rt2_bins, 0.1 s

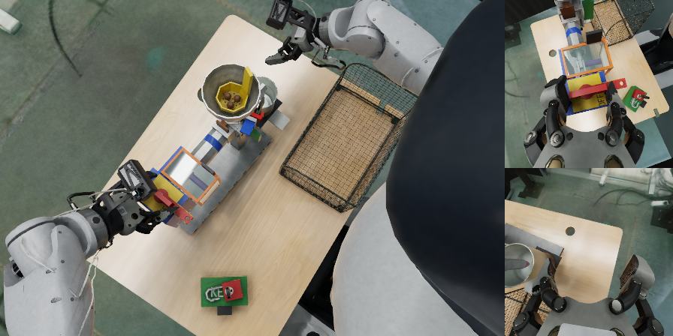R 447 -345 208, 76 23 -61, 27 -96 -2, 121. L 433 102 287, -25 -73 -64, -94 34 -2, 66. Camera 220 101 1107, 11 -17 -98, -84 -54 0

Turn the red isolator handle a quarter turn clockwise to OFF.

0 128 128 128 128 128 128 0 127 127 128 128 128 128 86
